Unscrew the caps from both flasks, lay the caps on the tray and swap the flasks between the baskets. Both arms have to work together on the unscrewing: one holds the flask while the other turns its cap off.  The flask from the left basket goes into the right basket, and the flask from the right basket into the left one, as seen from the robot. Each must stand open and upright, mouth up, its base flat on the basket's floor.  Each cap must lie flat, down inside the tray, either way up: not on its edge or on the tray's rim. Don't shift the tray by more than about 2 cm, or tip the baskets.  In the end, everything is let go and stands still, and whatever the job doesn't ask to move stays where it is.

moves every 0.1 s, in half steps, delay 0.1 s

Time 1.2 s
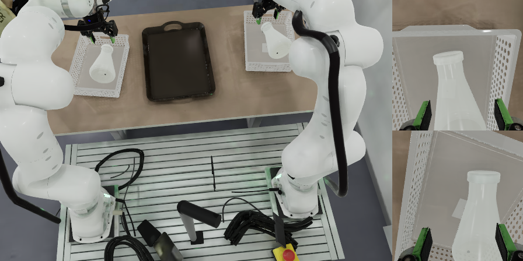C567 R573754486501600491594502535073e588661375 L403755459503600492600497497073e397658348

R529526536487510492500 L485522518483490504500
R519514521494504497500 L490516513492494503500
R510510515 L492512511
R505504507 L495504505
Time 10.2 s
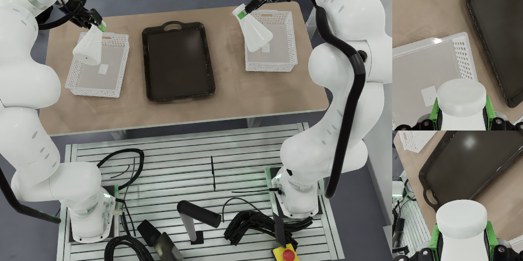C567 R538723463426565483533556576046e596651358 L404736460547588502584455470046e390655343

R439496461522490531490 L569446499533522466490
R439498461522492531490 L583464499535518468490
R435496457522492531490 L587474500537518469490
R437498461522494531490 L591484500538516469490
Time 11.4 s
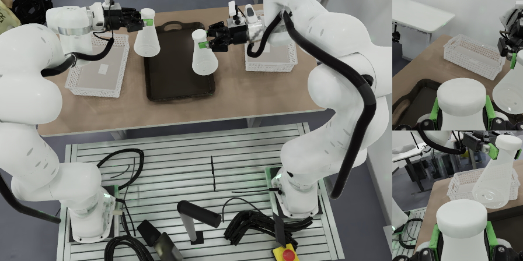C567 R498725435401512491493515599046e592648347 L459722461593523530536476410046e395651336

R449546473527504524490 L578536502546498476490
R464558483517504512490 L558560502532498484490
R475560489503502504490 L540574503521498495490
R486548500 L522566503510498499490
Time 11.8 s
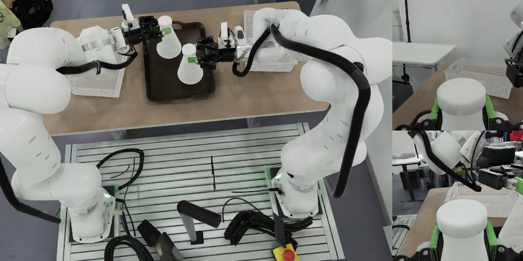C567 R489736428400501493493500600046e589650354 L473733461594501535535498406046e397656345

R488536502 L516550502
R492524503 L508532501
R494516503 L506522501
R497506506 L504508501
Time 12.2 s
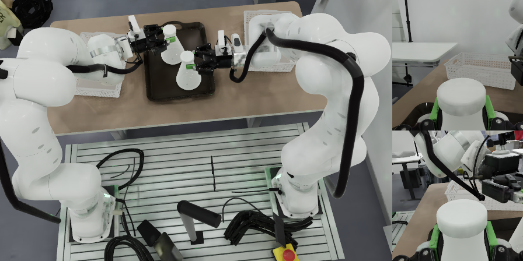C567 R487743427400500492492501600046e587652360 L476743461593500535535500407046e397660352

R497502506 L504502501
R497500508
R499500506
R499500506
R499500506
R499500506
R499500506
R497500504
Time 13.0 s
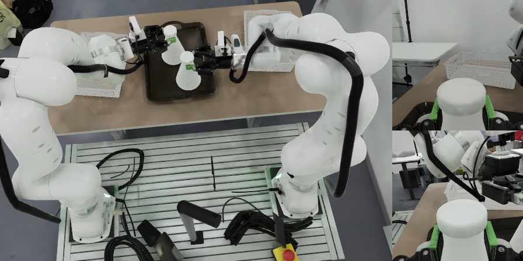C567 R487743428400500493493500600046e587653360 L476743461594499535535500406046e397660353

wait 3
R500504502 L500502500
R500508502 L500506500
R500506500 L500506500500500500527
L500504500500500500527
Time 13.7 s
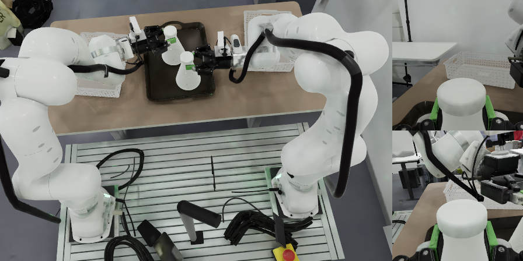C567 R487744428400500493493500600046e587653361 L476744461594499535535500406046e397660353

L500500500500500500527
L498500500500500500522
L494488497495500507514
L490476497490500513505
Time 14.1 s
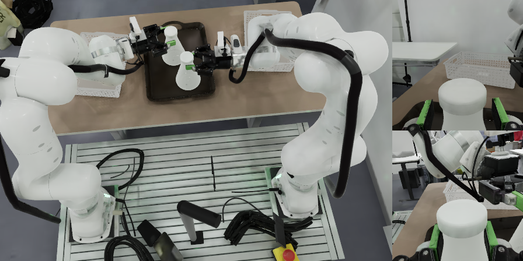C567 R487744428400500493493500600046e587653361 L476744461594500535535499406071e398660352

L487462492480500526500
L485462488473498533500
L486458486470496540500
L488454482468496542500
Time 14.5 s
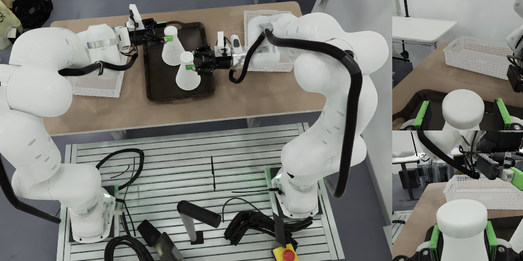C567 R487744428400500493493500600046e587653361 L474737460591523535537492408073e399654341

L499464474468496544500
L509470465468494544500
L518484458468490544500
L520488456470488544500
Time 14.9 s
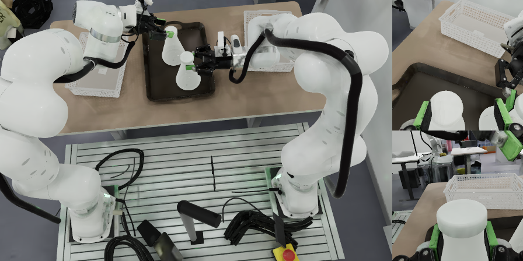C567 R487744428400500493493500600046e587653361 L475729454577556529545483412073e401649329

L524496457472488545500
L524498459472488545500
L523498461474486545500
L523498463476486547500
